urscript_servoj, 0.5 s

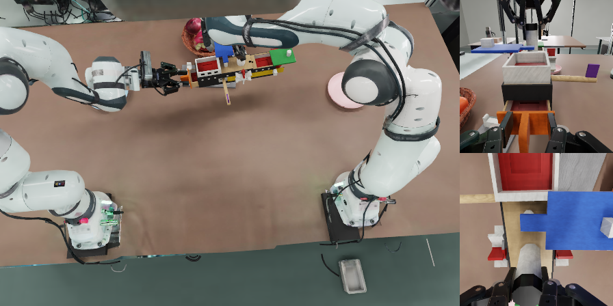R joints 31 28 19 -78 -22 91 -42, 491 -111 292, 2 -32 -95, 100 10 -1, 31. L joints 1 17 -26 -134 -106 124 154, 459 116 206, 11 -96 -26, -99 -12 1, 42. Camera -203 -15 1121, 34 -2 -94, -8 -100 -1
servoj([0.5472, 0.4891, 0.3268, -1.3632, -0.3806, 1.5915, -0.7362]) # right
rq_move(163) # right
servoj([0.0140, 0.2930, -0.4474, -2.3317, -1.8537, 2.1629, 2.6824]) # left
rq_move(129) # left

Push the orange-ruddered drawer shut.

servoj([0.5454, 0.4883, 0.3295, -1.3645, -0.3736, 1.5985, -0.7364]) # right
rq_move(255) # right
servoj([-0.0386, 0.3830, -0.4687, -2.2341, -1.8915, 2.2068, 2.6991]) # left
rq_move(130) # left
